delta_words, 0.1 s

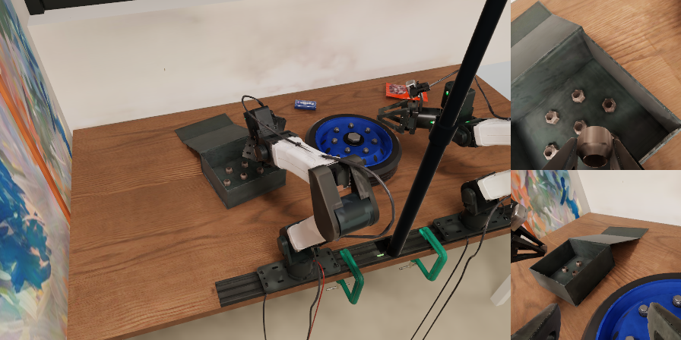R 349 679 904, -94 12 31, 33 29 90, 53. L 21 752 838, -5 67 74, 95 25 -17, 20. Camera 912, 0 70 71, 100 0 0

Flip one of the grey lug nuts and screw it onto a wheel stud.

R left 33 up 16 near 18 tipaway 9 ccw 21 tipleft 4 close 1 L right 75 up 28 near 1 tipaway 20 cw 26 tipleft 13 close 6
